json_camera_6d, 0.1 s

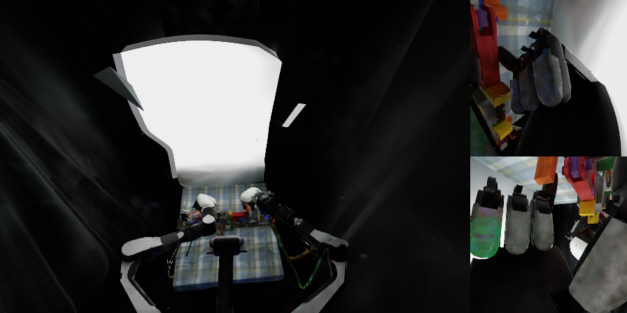R 67 283 1182, -53 78 32, 41 57 -72, 63, tips 51 122 68, 60 34 75, 27 85 -6, 44 78 -15, 57 75 -29. L -160 298 1186, 12 64 76, -6 -76 64, 18, tips 38 -94 71, 42 -53 76, 19 -77 4, 34 -75 -9, 48 -74 -22. Camera 1183, -3 -64 -77
{"right": {"position": [0.067, 0.283, 1.182], "rotation": [0.745, 0.248, 0.619, 0.406, 0.568, -0.716], "gripper": 0.063, "thumb": [0.051, 0.122, 0.068], "index": [0.060, 0.034, 0.075], "middle": [0.027, 0.085, -0.006], "ring": [0.044, 0.078, -0.015], "little": [0.057, 0.075, -0.029]}, "left": {"position": [-0.160, 0.298, 1.186], "rotation": [-0.991, 0.124, 0.050, -0.063, -0.762, 0.644], "gripper": 0.018, "thumb": [0.038, -0.094, 0.071], "index": [0.042, -0.053, 0.076], "middle": [0.019, -0.077, 0.004], "ring": [0.034, -0.075, -0.009], "little": [0.048, -0.074, -0.022]}}

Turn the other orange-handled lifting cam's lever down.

{"right": {"position": [0.090, 0.283, 1.187], "rotation": [0.755, 0.256, 0.604, 0.388, 0.569, -0.725], "gripper": 0.060, "thumb": [0.051, 0.122, 0.068], "index": [0.060, 0.034, 0.075], "middle": [0.027, 0.085, -0.006], "ring": [0.044, 0.078, -0.015], "little": [0.057, 0.075, -0.029]}, "left": {"position": [-0.161, 0.298, 1.186], "rotation": [-0.991, 0.125, 0.049, -0.064, -0.762, 0.645], "gripper": 0.007, "thumb": [0.038, -0.095, 0.071], "index": [0.042, -0.053, 0.076], "middle": [0.019, -0.077, 0.004], "ring": [0.034, -0.075, -0.009], "little": [0.048, -0.074, -0.022]}}
